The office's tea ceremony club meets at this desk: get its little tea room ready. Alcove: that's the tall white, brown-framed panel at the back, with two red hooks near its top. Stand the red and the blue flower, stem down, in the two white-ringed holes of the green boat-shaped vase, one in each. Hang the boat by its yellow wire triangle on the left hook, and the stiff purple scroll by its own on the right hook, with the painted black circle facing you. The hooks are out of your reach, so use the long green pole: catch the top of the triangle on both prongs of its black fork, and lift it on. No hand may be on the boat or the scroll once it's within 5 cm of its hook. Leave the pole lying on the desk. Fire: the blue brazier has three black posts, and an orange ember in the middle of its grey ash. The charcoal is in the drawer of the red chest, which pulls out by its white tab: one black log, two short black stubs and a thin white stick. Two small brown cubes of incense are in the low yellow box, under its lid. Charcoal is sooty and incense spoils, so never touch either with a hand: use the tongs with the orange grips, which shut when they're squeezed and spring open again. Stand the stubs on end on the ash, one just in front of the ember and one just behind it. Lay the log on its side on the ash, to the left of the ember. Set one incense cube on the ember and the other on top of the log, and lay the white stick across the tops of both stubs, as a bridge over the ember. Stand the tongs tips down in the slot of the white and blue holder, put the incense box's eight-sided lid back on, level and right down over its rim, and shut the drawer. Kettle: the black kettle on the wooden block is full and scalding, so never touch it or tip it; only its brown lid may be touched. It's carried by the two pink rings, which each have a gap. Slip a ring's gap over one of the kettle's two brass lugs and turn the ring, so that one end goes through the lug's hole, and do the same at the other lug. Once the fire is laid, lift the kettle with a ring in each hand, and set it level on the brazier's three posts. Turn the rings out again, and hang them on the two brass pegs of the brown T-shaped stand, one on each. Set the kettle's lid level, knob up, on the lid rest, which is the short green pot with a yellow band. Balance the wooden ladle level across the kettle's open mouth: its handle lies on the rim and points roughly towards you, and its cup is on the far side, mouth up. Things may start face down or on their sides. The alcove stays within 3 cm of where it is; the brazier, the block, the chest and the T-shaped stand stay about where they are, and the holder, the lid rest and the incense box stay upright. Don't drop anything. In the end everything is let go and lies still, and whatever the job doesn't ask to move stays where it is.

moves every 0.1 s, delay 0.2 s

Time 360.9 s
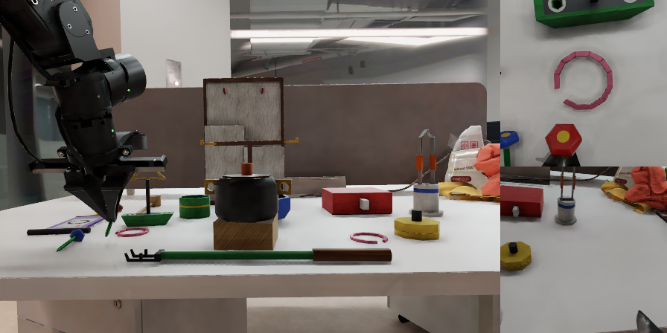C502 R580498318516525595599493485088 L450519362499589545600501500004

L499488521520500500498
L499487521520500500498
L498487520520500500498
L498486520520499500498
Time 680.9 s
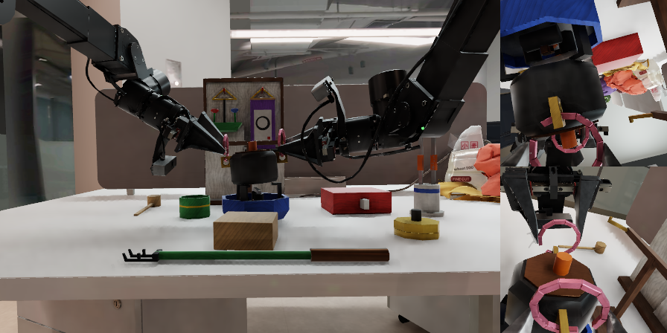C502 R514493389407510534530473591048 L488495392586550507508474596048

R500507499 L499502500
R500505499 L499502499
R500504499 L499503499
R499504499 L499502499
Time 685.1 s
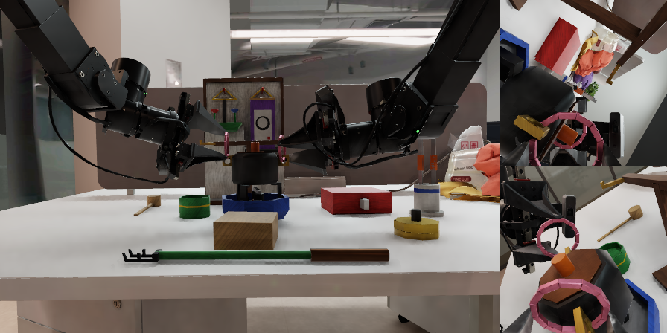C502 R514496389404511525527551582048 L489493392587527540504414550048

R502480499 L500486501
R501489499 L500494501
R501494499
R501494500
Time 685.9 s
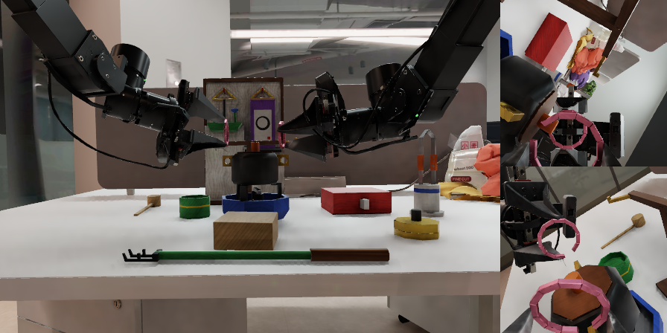C502 R514490389404511525527550582048 L488488392587527541504413549048

R500498500
hold
hold
R510493496500505500490 L487494497500494500490
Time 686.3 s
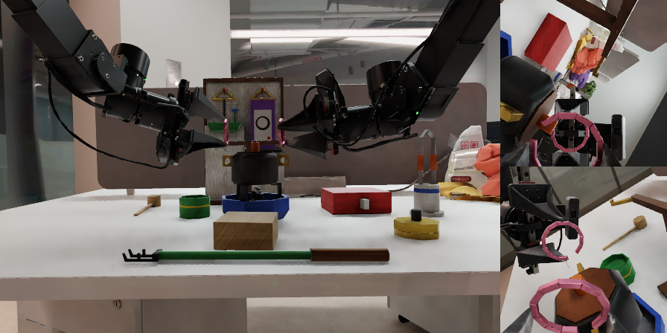C502 R514489388404511524526550583048 L488488392587527541504413549048

R519486491500510500490 L474488493500488499490
R520484493501511500490 L473484494500488499490
R519490506502513500490 L472486507501485499490
R519499515500516501490 L470494515500481499490
R516506526499516501490 L473503524499481499490
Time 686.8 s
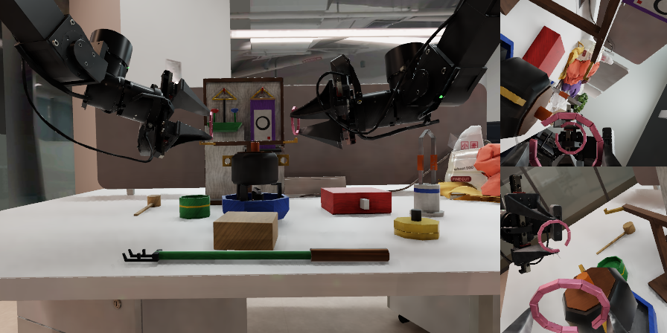C502 R520484386407510534535549580048 L481484391582526551498413549048

R511508532500515500490 L478505530500483498490
R508511530500512500490 L483507528500486498490
R505514524499509500490 L488510524499489499490
R502511519500506500490 L493507521499492499490
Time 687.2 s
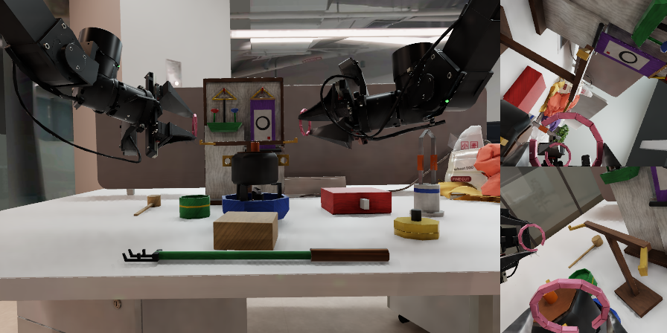C502 R526485394414510550548549573048 L472485399569526568487412546048

R500509516500504500490 L496506518500494499490
R499508513500503500490 L497506514500496499490
R499507511 L498505511499497499490
R499507509500503500490 L498504508499497499490
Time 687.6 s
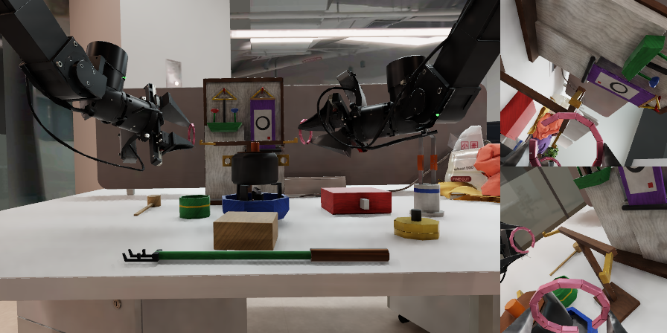C502 R527488401418510556553549569048 L470488407562526574482413545048

R500507508 L498504507499497500490
R499507508 L498505507
R500506508499502500490 L499505507499498500490
R500507507 L499505507499497499490
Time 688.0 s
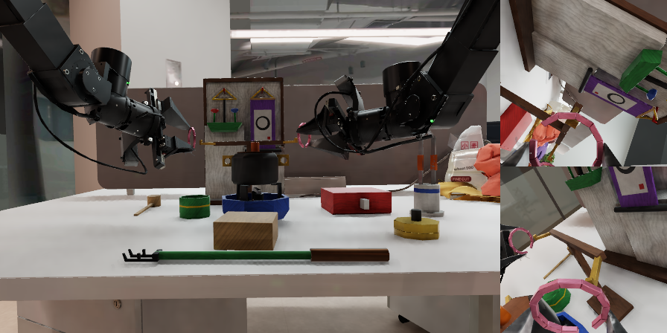C502 R526489404419510557554549568048 L469489410559526576481412544048

R499507504 L499504504
R499506502 L499502501
R499505502
R500505502
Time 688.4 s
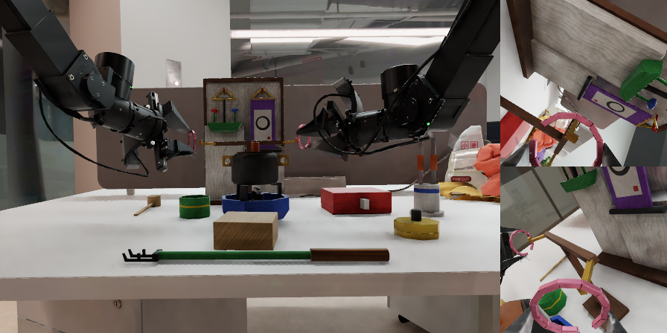C502 R527490406419510558555549568048 L469491412557526578480413544048

R500505502
R500505501
R500504501
R500502501
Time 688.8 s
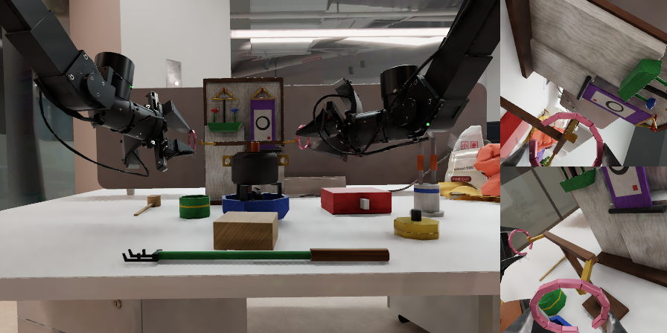C502 R526490406419510558555549568048 L469490412557526578479413544048

hold
hold
hold
hold
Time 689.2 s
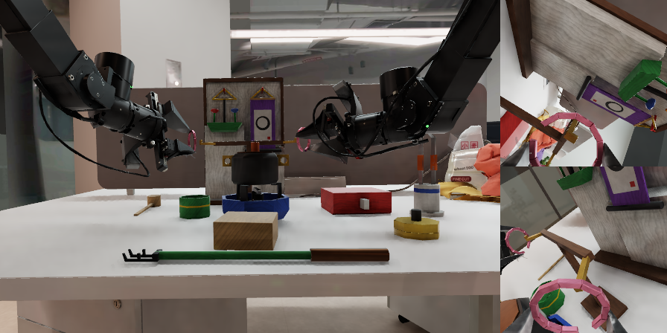C502 R527491406420510559555549567048 L469491412557526578479413544048

R495501505 L505501504
R491501509 L510501508
R489503511 L514502510
R489503512 L515502510
R491504512 L513504509
R493504509 L511504507
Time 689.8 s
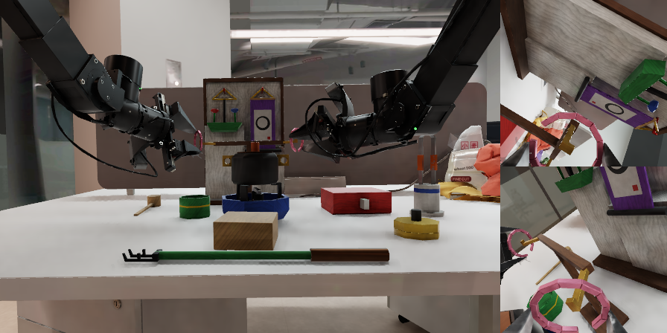C502 R523491410420510559555549567048 L472491415557525578479413544048

R495504506 L508504505
R498505503 L505505503
R499506502 L503507501
R500506501 L502506501
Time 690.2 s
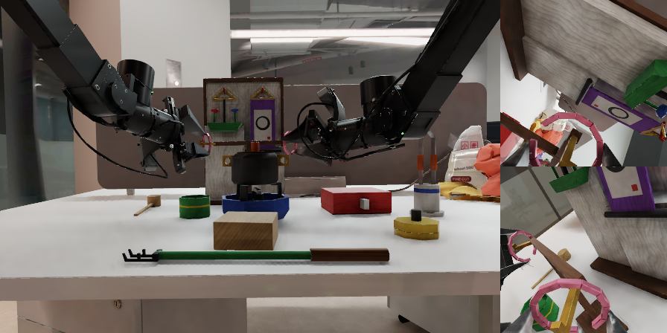C502 R521493413420510559555549567048 L476492418557525578479413544048

R500505501 L502506501
R500505501 L502506501
R499504501 L502506500
L502503500
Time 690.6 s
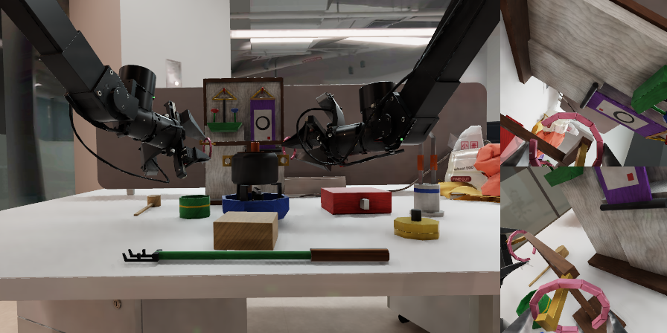C502 R520496413420511559555550567048 L476495418557526578479413544048

L502501500
hold
hold
hold
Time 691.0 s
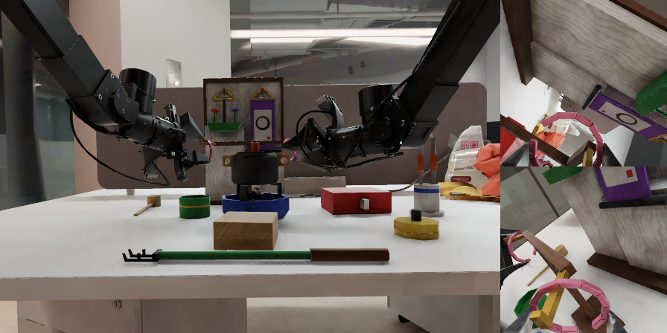C502 R520496413420511559555550567048 L476496418557526578479413544048

hold
R500500500501501500517 L501500500500501500517
R500500500501501500517 L500500500500501500517
R500500500500500500514 L500500500500501500514
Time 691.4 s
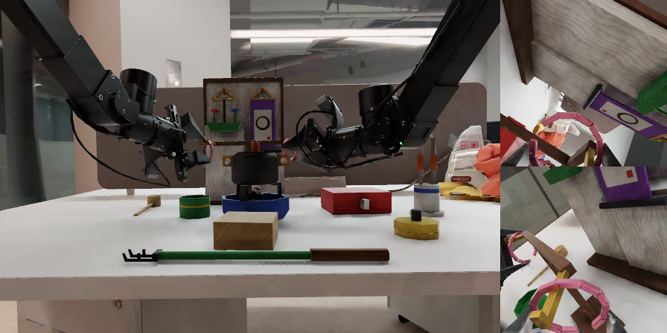C502 R520496414420510559556549567048 L477496418557526578479413544049

hold
hold
hold
hold
